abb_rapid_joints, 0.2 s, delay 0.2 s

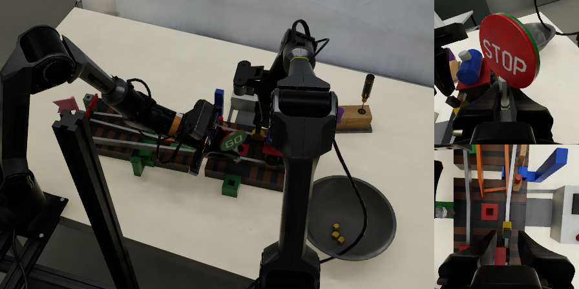R joints 14 117 -90 19 66 -90, 377 -100 118, -4 27 -96, 98 18 0, 28. L joints -41 113 -45 54 -50 -7, 260 -86 116, 18 -92 -34, -96 -9 -26, 12. Camera -360 -317 960, 57 25 -78, 40 -92 0
T_ROB_R: MoveAbsJ [14.1,117.2,-90.0,19.0,66.0,-89.8], vmax, fine, tool0;
T_ROB_R: g_MoveTo 28.4;
T_ROB_L: MoveAbsJ [-40.6,112.6,-45.2,53.7,-50.0,-7.2], vmax, fine, tool0;
T_ROB_L: g_MoveTo 11.7;

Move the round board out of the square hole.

T_ROB_R: g_MoveTo 28.5;
T_ROB_L: MoveAbsJ [-53.7,109.0,-36.9,15.1,-47.4,3.3], vmax, fine, tool0;
T_ROB_L: g_MoveTo 0.0;
